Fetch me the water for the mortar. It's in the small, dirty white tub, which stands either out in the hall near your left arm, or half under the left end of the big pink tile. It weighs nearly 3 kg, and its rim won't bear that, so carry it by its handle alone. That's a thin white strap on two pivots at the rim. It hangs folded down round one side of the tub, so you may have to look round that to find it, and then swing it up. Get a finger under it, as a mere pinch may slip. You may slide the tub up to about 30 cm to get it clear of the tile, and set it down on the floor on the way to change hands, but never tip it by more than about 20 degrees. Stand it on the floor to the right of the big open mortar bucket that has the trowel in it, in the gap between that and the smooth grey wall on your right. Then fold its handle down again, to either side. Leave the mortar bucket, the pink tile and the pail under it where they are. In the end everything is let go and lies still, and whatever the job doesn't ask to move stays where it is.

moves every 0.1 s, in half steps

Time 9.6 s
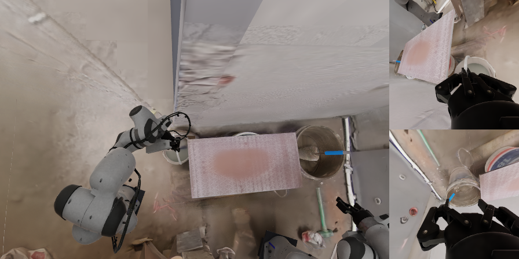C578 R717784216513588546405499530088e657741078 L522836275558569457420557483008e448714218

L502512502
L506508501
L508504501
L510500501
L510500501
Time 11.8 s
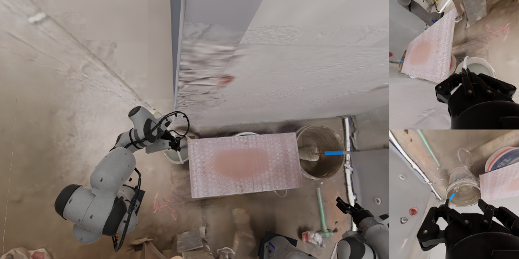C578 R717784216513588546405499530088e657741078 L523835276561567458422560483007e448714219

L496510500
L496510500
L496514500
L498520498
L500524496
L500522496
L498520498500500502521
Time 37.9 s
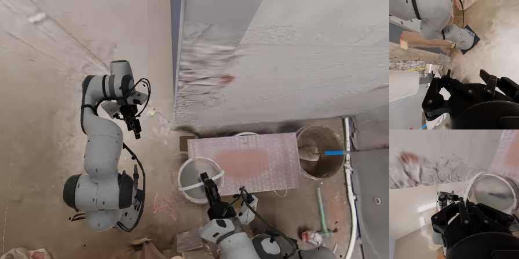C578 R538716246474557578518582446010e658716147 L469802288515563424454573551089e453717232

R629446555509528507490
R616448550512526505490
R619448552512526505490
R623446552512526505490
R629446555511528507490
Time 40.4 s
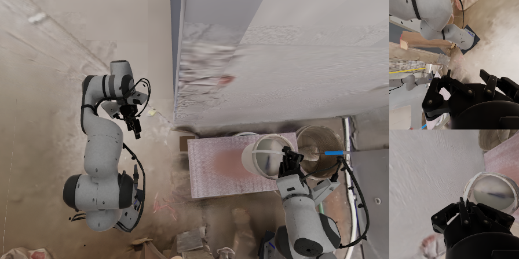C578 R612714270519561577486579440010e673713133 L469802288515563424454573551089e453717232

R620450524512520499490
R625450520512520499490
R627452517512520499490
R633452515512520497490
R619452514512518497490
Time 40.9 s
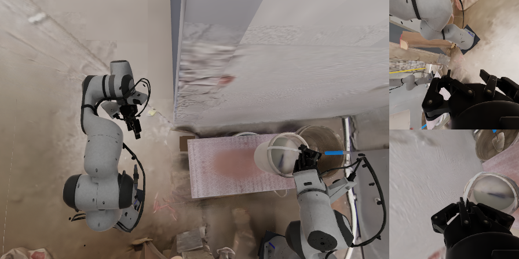C578 R628714271526562574480579442010e676713130 L469802288515563424454573551089e453717232

R624452510512516497490
R626452508513516495490
R634452507513516495490
R618452508513514495490
R620452504513514495490
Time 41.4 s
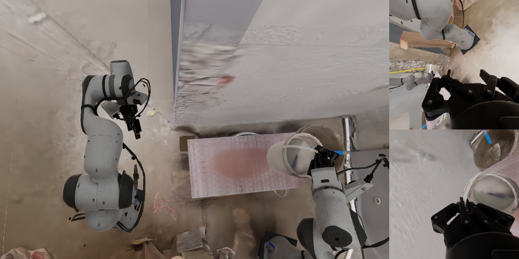C578 R642714271532562572475578443010e678714126 L469802288515563424454573551089e453717232

R622452502515512495490
R629454499515512495490
R612452501515510493490
R617452500515510493490
R617452498517508494490
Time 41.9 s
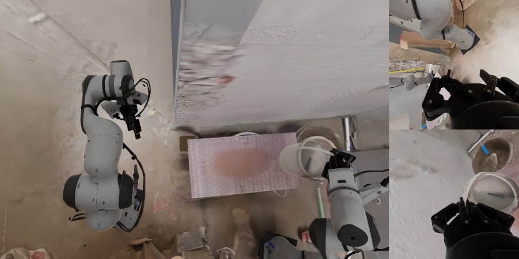C578 R659715268537563568471578444010e681715120 L469802288515563424454573551089e453717232

R623452496517508494490
R608450501517506492490
R611450495517506492490
R615450491517506492490
R620450488517508492490
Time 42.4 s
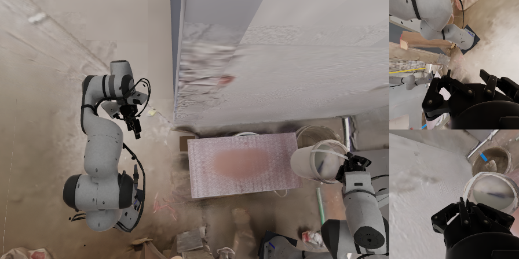C578 R674717264540563567468578446010e684717114 L469802288515563424454573551089e453717232

R605450492517506490490
R608450489517506490490
R610450485519504488490
R616450481519506488490
R604450486519504488490
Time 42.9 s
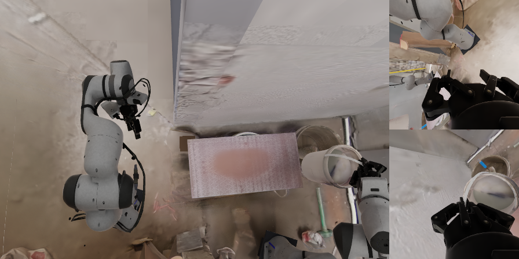C578 R689718259542563565466578447010e687720107 L469802288515563424454573551089e453717232

R606450482517504488490
R607450478517504488490
R611450475519504488490
R596450481519502488490
R598450480518502486490
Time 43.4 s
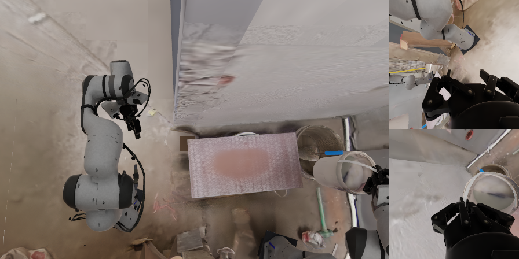C578 R703719253544562565465578449010e689723100 L469802288515563424454573551089e453717232

R601450478518502486490
R605450476518502486490
R590448483517502488490
R592448481517502488490
R595448479519502486490
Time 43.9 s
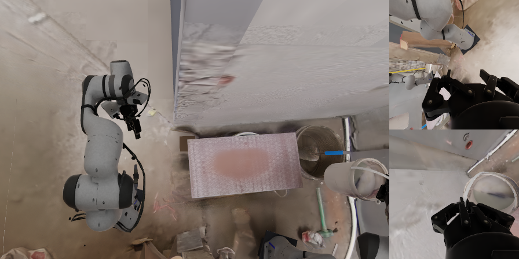C578 R718721246545562564464579450010e691727093 L469802288515563424454573551089e453717232

R601450478519502486490
R586448484518502486490
R588450481518502486490
R590448481518502486490
R595448479518502486490
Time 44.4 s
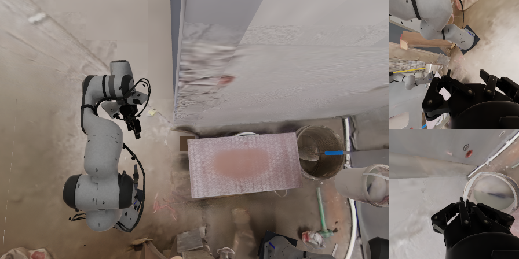C578 R733722239547561564464580451010e692731088 L469802288515563424454573551089e453717232

R580446486518502486490
R584448484518502486490
R586448484518500486490
R590448483518500486490
R575446489518500486490
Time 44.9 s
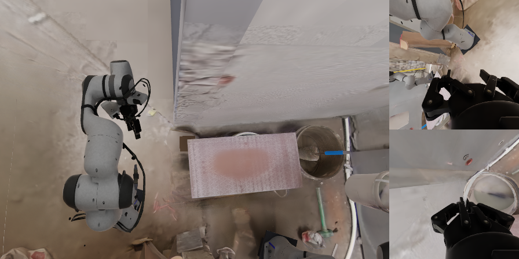C578 R748724232548560564463580453010e693735084 L469802288515563424454573551089e453717232

R577452490518500486490
R579456492516500485490
R585462492518498486490
R570460499516498485490
R570468503516496485490
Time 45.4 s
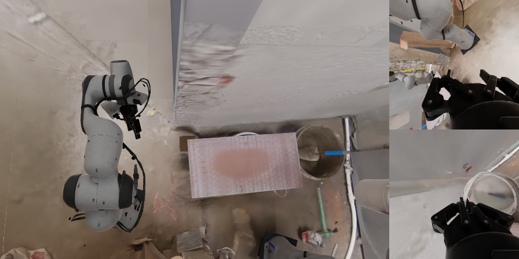C578 R762728226549560563463580453010e695738081 L469802288515563424454573551089e453717232

R570476507516494485490
R573482509516494485490
R559476514516494485490
R552484519516492485490
R548492527516488485490
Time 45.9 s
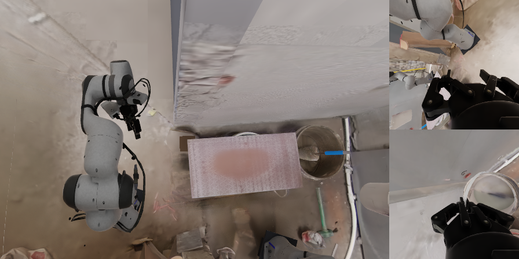C578 R776737222548560564464580452010e697740080 L469802288515563424454573551089e453717232

R547500533515486487490
R535492536515488487490
R528498543513486489490
R523500551515484489490
R520508558515482489490
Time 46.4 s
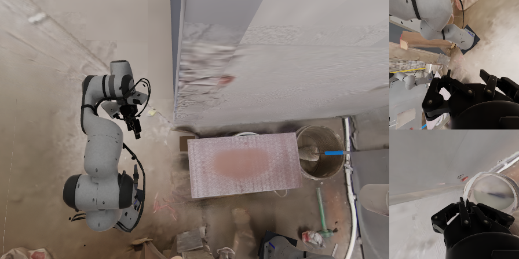C578 R784748221545562564465579449010e700742079 L469802288515563424454573551089e453717232

R512494558517484490490
R508500561515482489490
R505502567515482489490
R505510571515480489490
R501496566515482489490
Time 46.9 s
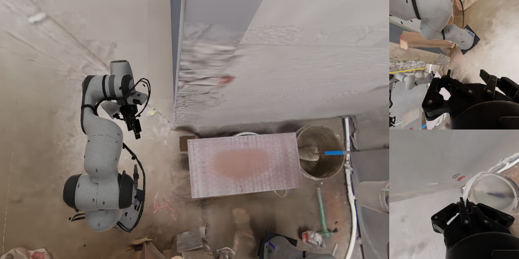C578 R789764224538564567469577445010e708745080 L469802288515563424454573551089e453717232

R499502568515482491490
R499504570515482491490
R501510574515482491490
R497496570515484491490
R497500572515484491490
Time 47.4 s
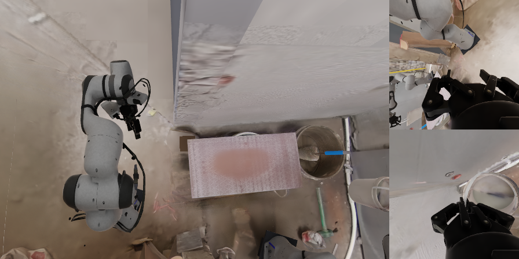C578 R792779228531566568472575440010e715747083 L469802288515563424454573551089e453717232

R499500574515484491490
R500504576517484492490
R501492574517486492490
R501486572517486492490
R501474570517488490490
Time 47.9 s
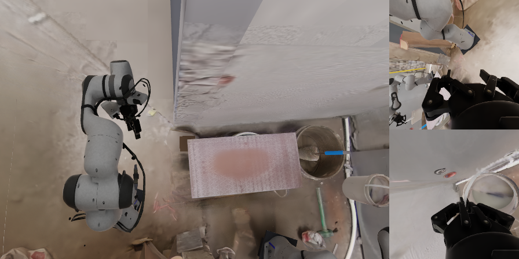C578 R794792232525568569475573437010e721750086 L469802288515563424454573551089e453717232

R499464568517490490490
R497458566519490490490
R494452562519492492490
R492448561519492492490
R490444559521494492490
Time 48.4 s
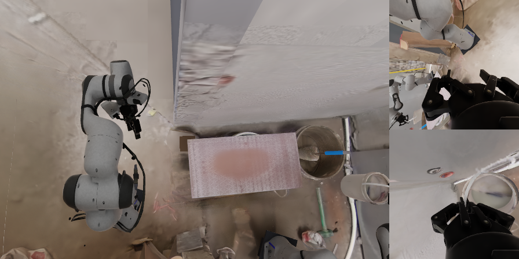C578 R796800234522569569478572434010e726751088 L469802288515563424454573551089e453717232

R488442559521494492490
R488440559521494492490
R488440559521494492490
R486436557521494492490
R486432557521494492490
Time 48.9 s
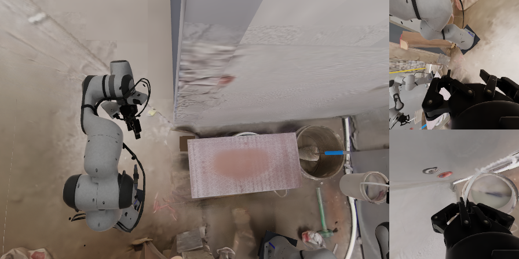C578 R796803235521570569479572434010e728752089 L469802288515563424454573551089e453717232

R485426555521496492490
R485424555521496492490
R483422553521496492490
R483422553521496492490
R483424553521496492490
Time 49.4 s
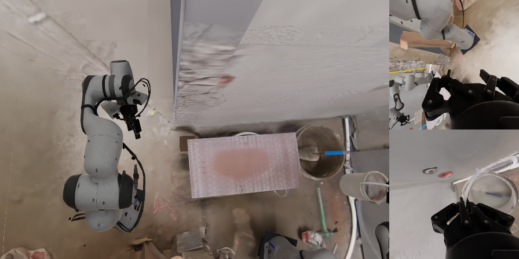C578 R797803236521569569480572434010e728753089 L469802288515563424454573551089e453717232

R483424553521498492490
R483424553521498492490
R481424552521498492490
R481424552521498492490
R481424552521498492490
R481424552521498492490
R481424552521498492490
R500500500500500500490
hold
R496484500
R489448513508498497490
R479402530515498493490
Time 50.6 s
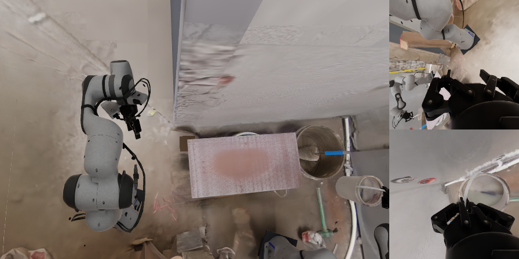C578 R800818227518577561475564427010e728755088 L469802288515563424454573551089e453717232

R469354549521498490490
R463318565525498486490
R452286580530496485490
R446244599536496481490
R447270587534498485490
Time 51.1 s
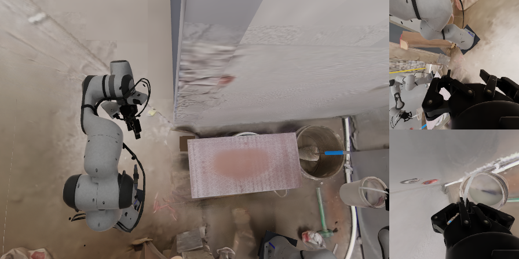C578 R800809226519575563478566428010e727755086 L469802288515563424454573551089e453717232

R450338557523500492490
R458398536516500498490
R463422525512500499490
R464420523512500499490
R464420523512500499490
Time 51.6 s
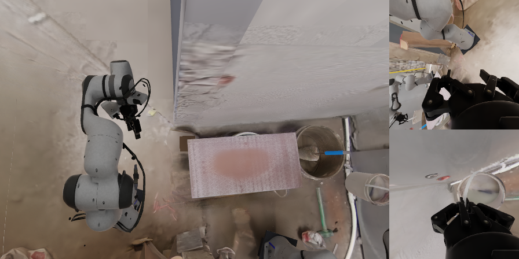C578 R798799228520573565479568430010e724753085 L469802288515563424454573551089e453717232

R465422527512500497490
R467426531514498497490
R468426537516498498490
R468426543517498496490
R465424547519496496490
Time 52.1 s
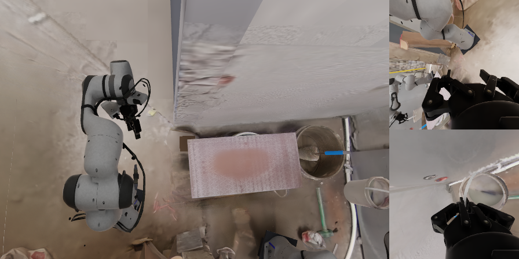C578 R798799225521575563478566429010e723753084 L469802288515563424454573551089e453717232

R465422549519496496490
R467422549519496496490
R467424547519498496490
R469426547519498496490
R469428545516498498490
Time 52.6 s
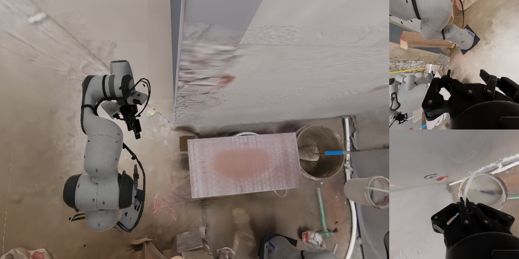C578 R798798226520575563478567429010e723753084 L469802288515563424454573551089e453717232

R469428545518498498490
R469428545518498498490
R469428545519498496490
R469428545519498496490
R469426545519498496490
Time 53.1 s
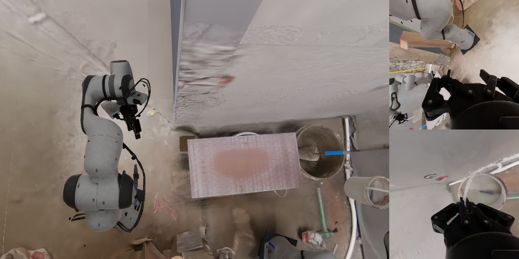C578 R798798225520575563478566429010e723753084 L469802288515563424454573551089e453717232

R471426545519498496490
R471426545519498496490
R471426545519498496490
R471426545519498496490
R471426545519498496490
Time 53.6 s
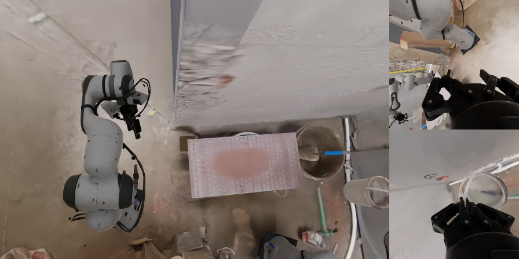C578 R798798225520575563478566429010e723753084 L469802288515563424454573551089e453717232

R471426545519498496490
R471426545519498496490
R471426545519498496490
R471426545519498496490
R471426545519498496490
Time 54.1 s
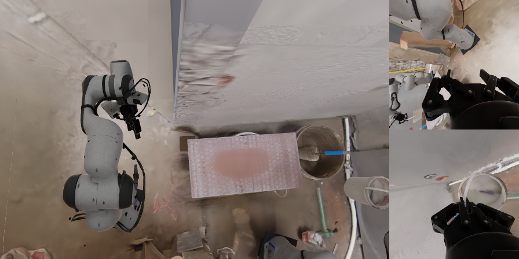C578 R798798225520575563478566429010e723753084 L469802288515563424454573551089e453717232

R471426545519498496490
R471426545519498496490
R471426545519498496490
R467436571520496496490
R464446597522494496490
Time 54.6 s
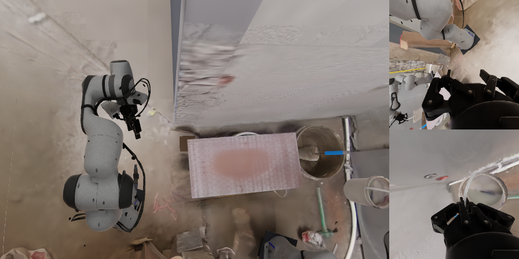C578 R797799226520575563478567429010e724753085 L469802288515563424454573551089e453717232

R461454625527490495490
R461462647529490495490
R466458635527492495490
R472456636527494493490
R479452635527496491490
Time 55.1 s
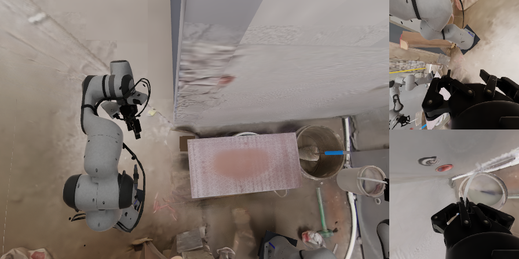C578 R793805240514571569482570431010e731754092 L469802288515563424454573551089e453717232

R484442619525498490490
R484446621525498490490
R482448625525498492490
R483446615525500492490
R480450621523500492490
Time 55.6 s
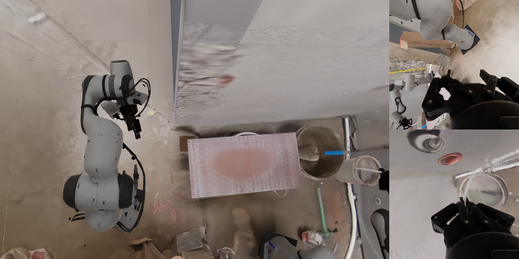C578 R793811254512569572485573433010e739755103 L469802288515563424454573551089e453717232

R477452626523500492490
R477444614523502492490
R476450618523502492490
R476456618523502492490
R478446598521502492490
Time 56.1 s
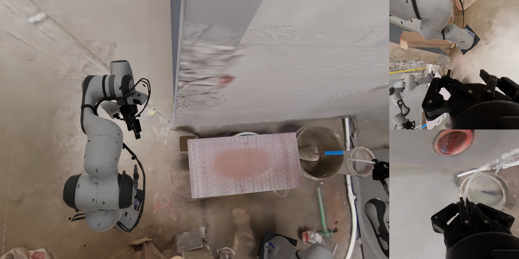C578 R792820266512568573485574434010e745757114 L469802288515563424454573551089e453717232

R479456588521502492490
R480462580521504492490
R479474566521504492490
R478484556519502492490
R475484546519502492490
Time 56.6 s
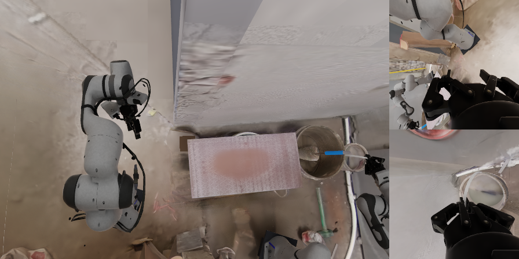C578 R792832272512568573485574434010e749760124 L469802288515563424454573551089e453717232

R474476540521502492490
R474450540521502492490
R474440540521500492490
R474428540521500492490
R472430535519500492490
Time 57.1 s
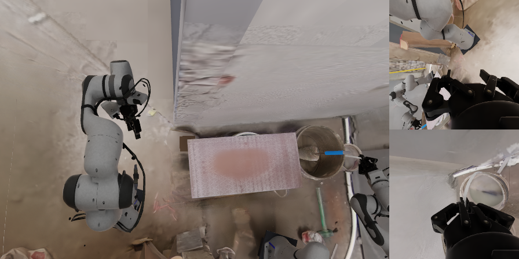C578 R792841272513567573485574435010e750762128 L469802288515563424454573551089e453717232

R473430531519500494490
R473438527515500493490
R474444524515500495490
R474450522513500495490
R474456520510500497490
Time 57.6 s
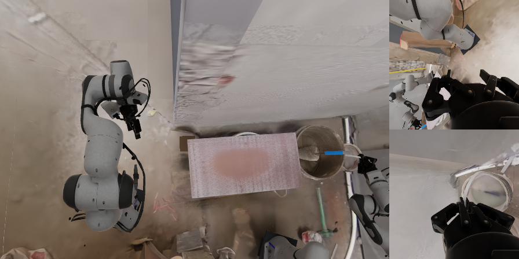C578 R791841274514563576486577438010e750761130 L469802288515563424454573551089e453717232

R474462518508500497490
R474466516508500497490
R475466514508498497490
R475466514506498499490e482462524
R473468511
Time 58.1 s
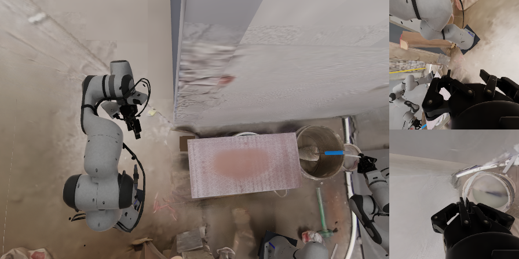C578 R791841274515562577487578440010e750760132 L469802288515563424454573551089e453717232

R473468511
R473468511
R473468511
R475468512
R475468512
R479468510
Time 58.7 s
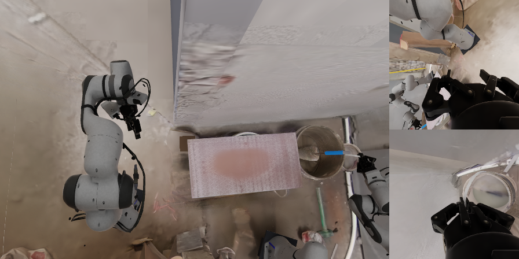C578 R789841275515562577488579439010e749758135 L469802288515563424454573551089e453717232

R483470506
R490472503
R500472502
R510472501506502499490
R518470500504502496490
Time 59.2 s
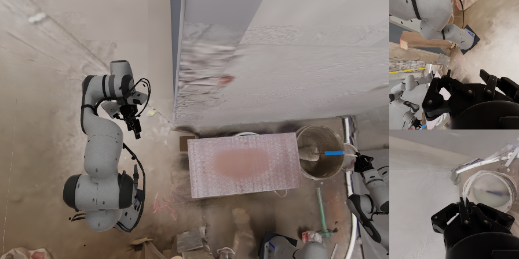C578 R785841276513562577486578439010e748755136 L469802288515563424454573551089e453717232

R520470500505502494490
R522470500505502494490
R522470500505502494490e499500490
R520470500505502494490e501502488
R522470500505502494490
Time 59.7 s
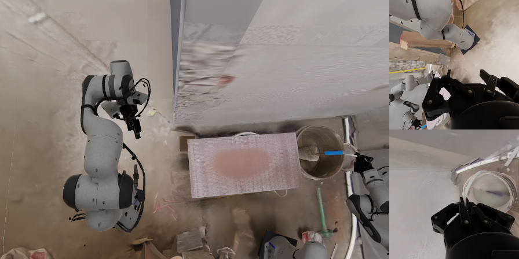C578 R785841276513562577486578439010e748755136 L469802288515563424454573551089e453717232

R522470500505502494490
R524470500505502494490
R526470501505500494490
R526470501505500492490
R526470501505500492490e501504486
R526476501505500492490
R526482501505500492490
R526488501505500492490
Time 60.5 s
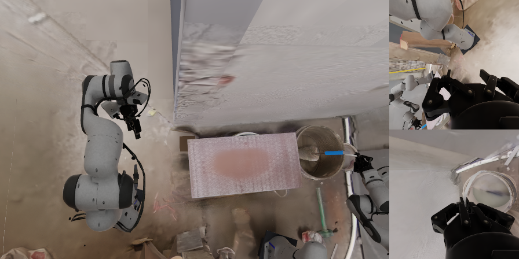C578 R785841276513562577485578439010e748755136 L469802288515563424454573551089e453717232

R526486501505500492490
R526486501505502492540
R526486501503502492540
R526488499503502494540e505510488
R528530485489502493536e510516485
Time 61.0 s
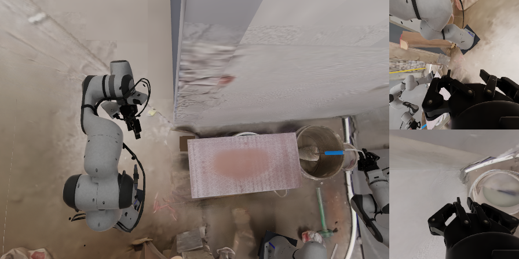C578 R785829280513554583487584447033e746752138 L469802288515563424454573551089e453717232

R523570472482502496527
R521588466482504500518
R517578470486502501509
R510560479490500501500
R505536492494500501500
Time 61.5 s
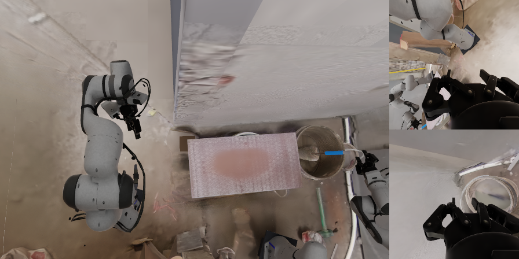C578 R788838275515560579488580442056e747755137 L469802288515563424454573551089e453717232

R498516502
R495498508
R497490508
R502488504
R504492500
